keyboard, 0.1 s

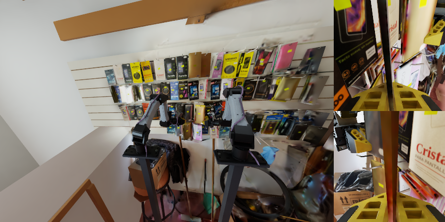R 299 451 803, -83 14 54, 55 1 84, 6. L 137 447 846, 96 15 26, 26 -1 -97, 3. Camera 694, -3 37 93, 100 8 0

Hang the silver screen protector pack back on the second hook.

R> f1 x6 L> s1 x3
